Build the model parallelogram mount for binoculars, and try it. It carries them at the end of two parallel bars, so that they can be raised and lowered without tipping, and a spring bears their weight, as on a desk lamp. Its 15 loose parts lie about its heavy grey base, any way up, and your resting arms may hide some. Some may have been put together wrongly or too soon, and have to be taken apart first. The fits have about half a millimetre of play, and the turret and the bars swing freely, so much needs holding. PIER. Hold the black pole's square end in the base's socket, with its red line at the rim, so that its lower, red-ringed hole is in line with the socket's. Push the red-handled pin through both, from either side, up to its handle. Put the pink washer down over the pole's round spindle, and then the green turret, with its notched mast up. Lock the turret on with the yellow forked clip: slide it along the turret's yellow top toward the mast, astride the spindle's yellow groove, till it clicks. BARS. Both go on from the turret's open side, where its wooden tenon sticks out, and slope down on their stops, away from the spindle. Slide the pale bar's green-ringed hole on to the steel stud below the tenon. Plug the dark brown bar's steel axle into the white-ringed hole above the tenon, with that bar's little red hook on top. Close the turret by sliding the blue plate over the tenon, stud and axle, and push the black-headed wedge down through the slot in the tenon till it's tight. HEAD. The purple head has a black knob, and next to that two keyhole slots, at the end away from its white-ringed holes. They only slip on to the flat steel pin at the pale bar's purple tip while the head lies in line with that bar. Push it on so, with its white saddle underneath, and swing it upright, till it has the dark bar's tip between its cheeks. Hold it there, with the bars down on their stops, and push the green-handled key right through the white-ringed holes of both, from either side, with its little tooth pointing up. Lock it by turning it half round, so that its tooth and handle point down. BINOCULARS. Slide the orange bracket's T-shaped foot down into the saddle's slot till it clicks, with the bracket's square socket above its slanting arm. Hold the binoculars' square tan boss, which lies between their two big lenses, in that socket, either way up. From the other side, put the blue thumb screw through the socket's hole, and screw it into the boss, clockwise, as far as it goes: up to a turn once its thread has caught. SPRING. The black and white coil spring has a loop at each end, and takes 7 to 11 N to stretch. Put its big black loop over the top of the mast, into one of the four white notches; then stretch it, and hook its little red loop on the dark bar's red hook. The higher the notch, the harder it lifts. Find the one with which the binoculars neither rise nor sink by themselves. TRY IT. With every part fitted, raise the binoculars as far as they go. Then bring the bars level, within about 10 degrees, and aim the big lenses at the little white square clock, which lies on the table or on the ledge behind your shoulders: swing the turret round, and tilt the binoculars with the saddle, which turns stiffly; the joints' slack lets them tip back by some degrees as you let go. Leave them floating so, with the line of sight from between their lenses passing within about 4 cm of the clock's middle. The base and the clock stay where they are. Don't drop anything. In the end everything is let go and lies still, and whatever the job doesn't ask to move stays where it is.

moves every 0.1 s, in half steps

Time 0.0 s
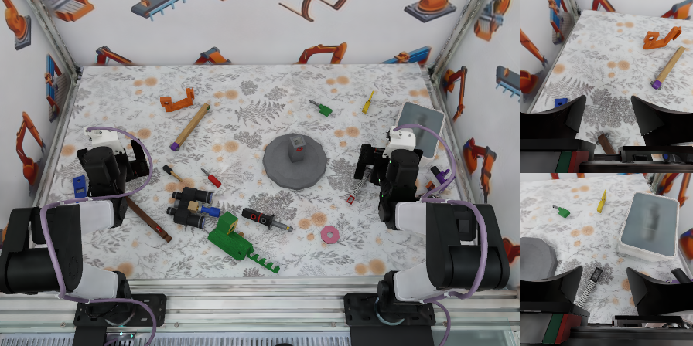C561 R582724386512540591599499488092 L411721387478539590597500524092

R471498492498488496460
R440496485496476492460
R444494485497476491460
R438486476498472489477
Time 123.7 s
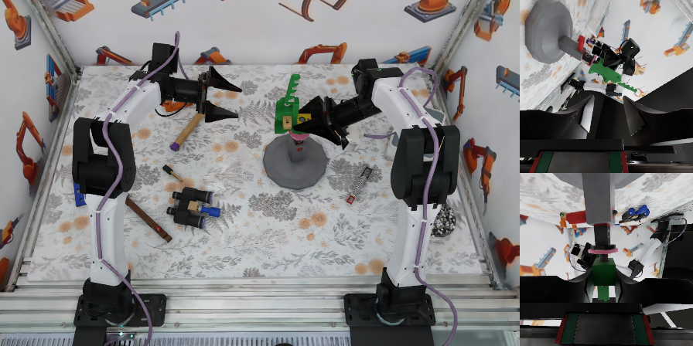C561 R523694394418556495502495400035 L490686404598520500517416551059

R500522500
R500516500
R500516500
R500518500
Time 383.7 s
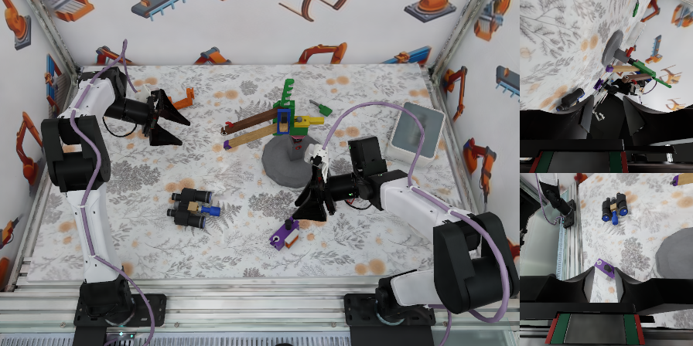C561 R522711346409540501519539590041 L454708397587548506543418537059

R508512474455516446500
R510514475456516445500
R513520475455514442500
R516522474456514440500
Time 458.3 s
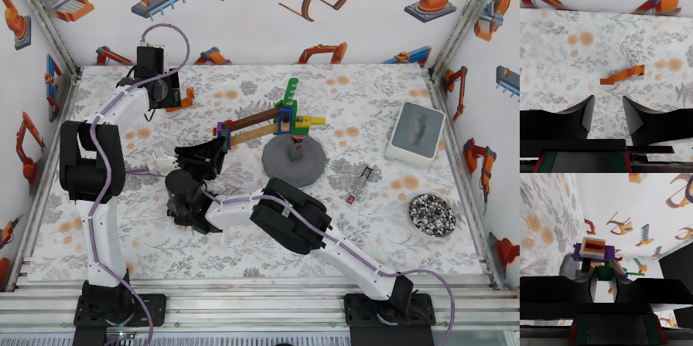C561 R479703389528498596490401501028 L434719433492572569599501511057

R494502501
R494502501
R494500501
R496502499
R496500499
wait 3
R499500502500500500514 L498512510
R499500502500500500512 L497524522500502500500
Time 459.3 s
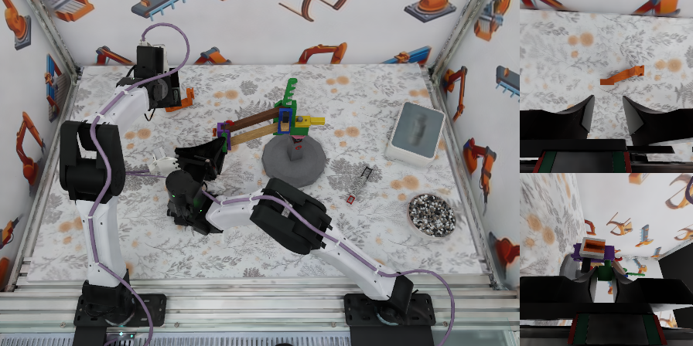C561 R479704389527498596489401501033 L434719434492571569599501511057

R490500498500500500511 L494538533502504501500
R481500492 L493554534
R475500490 L491548530
R470502487 L491532530
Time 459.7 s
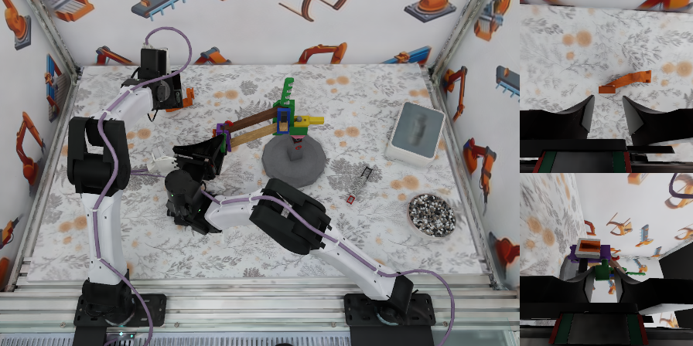C561 R479703389527498596490400501039 L434726437491573568599501512057

R452506474 L494518530506504502500
R436510463 L495514531507504500500
R451480476501494496500 L496514524506504502500
R477452494503486492500 L495514514504504501500
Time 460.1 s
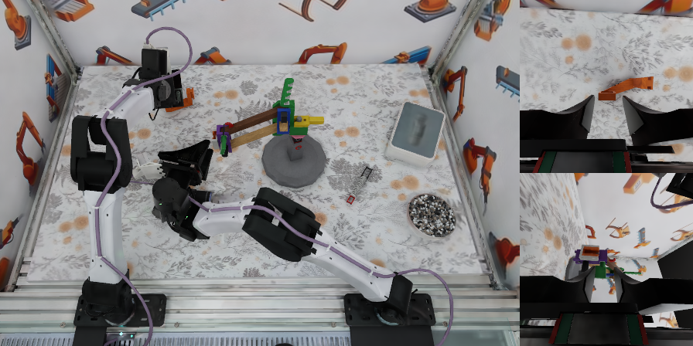C561 R469703385524497597491400499039 L434727440491572569599501512057

R505428518505482493500 L495510511
R511428522505486496500 L496508509
R518396530509478504500 L494510508
R523382530511468505500 L494510508
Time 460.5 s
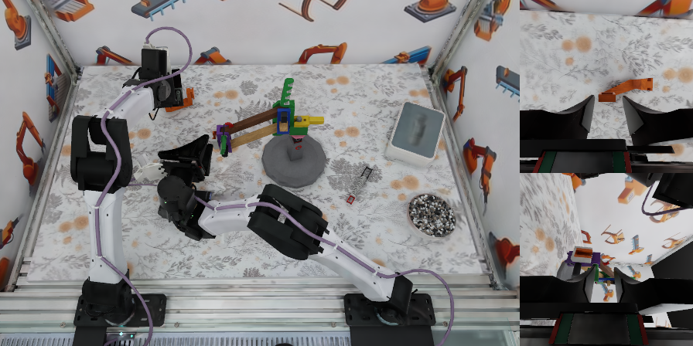C561 R471698387514496599485401498039 L433727441491571570599501511057

R522398525509470504500 L497512505
R524406522510462507500 L499512502
R525422517509456509500 L501508498
R534448507507448507500 L502506497
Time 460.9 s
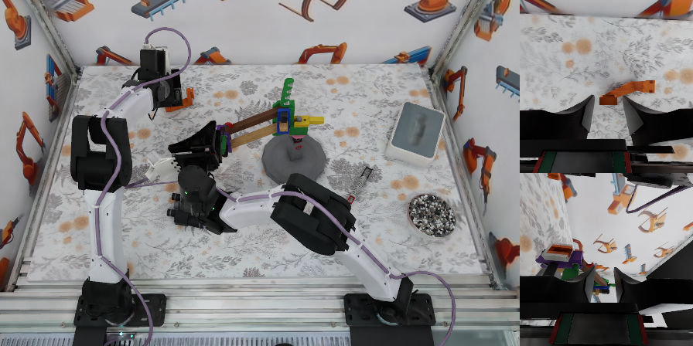C561 R476689389496495600482402494039 L433728442492570571599501510057

R533456501506446512500 L501506496
R533472491506444516500 L501506496
R529482483503444519500 L501506496
R524496476500442522500 L501506496
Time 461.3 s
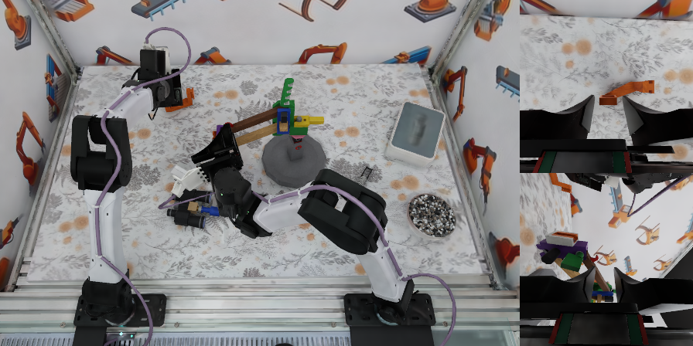C561 R483692388470498595481402492039 L433728442492570571599501510057

R521500470498444523500 L501506496
R508484479500458524500 L501506496
R502478480500462524500 L501506496
R499476480500466524500 L501506496
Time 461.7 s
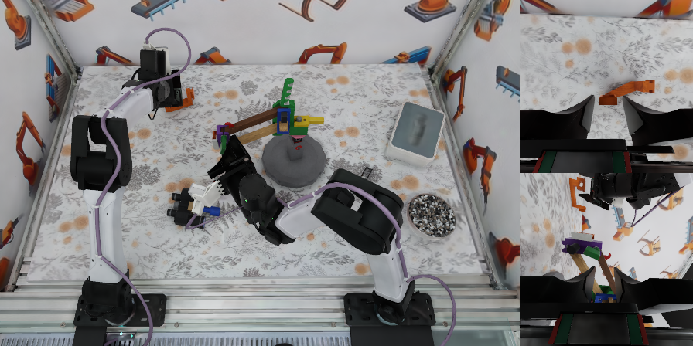C561 R486699384450503587484401494039 L433728442492570571599501510057

R509480480500468522500 L500504497
R508474486500476522500
R502470490501478520500
R500466490502482521500
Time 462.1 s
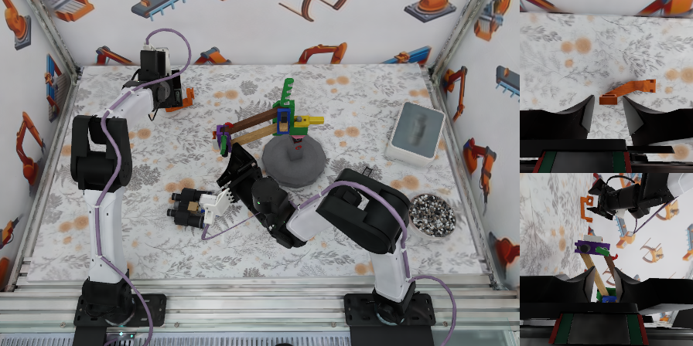C561 R487703382440506580486401497039 L433729442492571570599501510057

R501466491501482520500
R504468491501484520500
R506468492499486519500
R505468493502486518500
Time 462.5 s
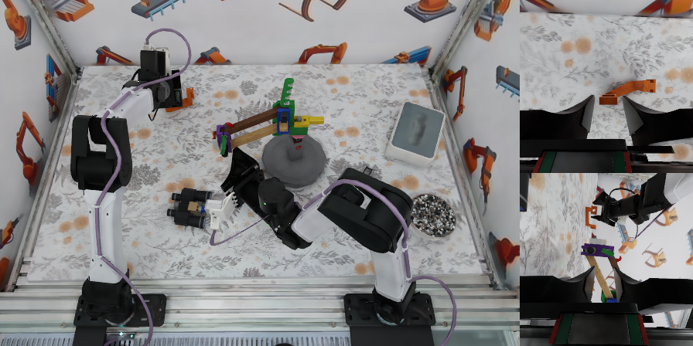C561 R486706380433508574487401499039 L433729442492571570599501510057

R505464496502488518500
R506458499505494518500
R504456501505496518500
R503454502506500516500
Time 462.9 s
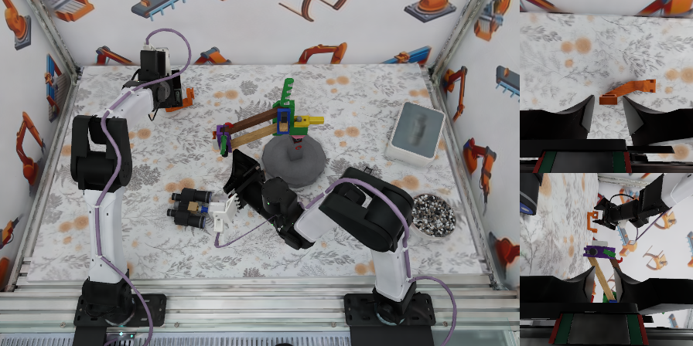C561 R486707379430508571488401500039 L433729442492571570599501510057

R505456503506500516500
R507456505504502515500
R508460503505502513500
R508472503503502509500
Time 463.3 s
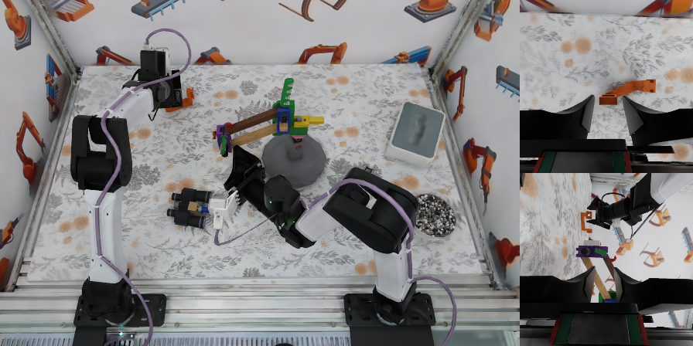C561 R487702379430503571494400498039 L433729442492571570599501510057

R503490502
R502504501
R502506501
R502506501
R500506500
R500506500
R500506500
R502504501
R500504500
R500504500
R500504500
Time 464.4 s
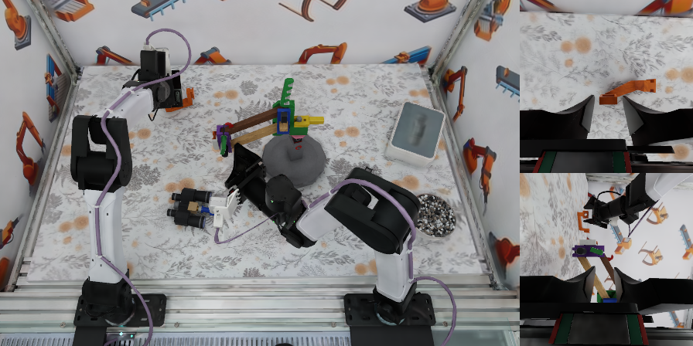C561 R487700379430501571496400498039 L433729441492571570599501510057

R500504500 L500500500500500500460
R500504500 L500500500500500500460
R500504500 L500498500500500500460
R500504500 L500498500500500500468
